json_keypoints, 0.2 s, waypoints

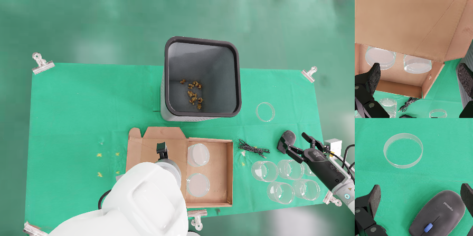R 508 -430 87, 75 12 -65, 14 -99 -3, 97. L 422 83 191, 4 -23 -97, 99 17 0, 97. Camera 459 197 850, 16 -22 -96, -6 -98 21
{"right": {"points": [418.4, -445.0, 165.0, 500.4, -372.4, 88.6, 516.4, -488.5, 85.4]}, "left": {"points": [416.8, 110.7, 308.2, 479.2, 93.0, 191.5, 363.9, 72.9, 191.5]}}

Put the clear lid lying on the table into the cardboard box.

{"right": {"points": [468.7, -445.6, 188.4, 549.5, -382.3, 102.9, 556.3, -499.3, 103.0]}, "left": {"points": [416.3, 110.7, 308.0, 478.9, 92.9, 191.4, 363.5, 72.7, 191.3]}}
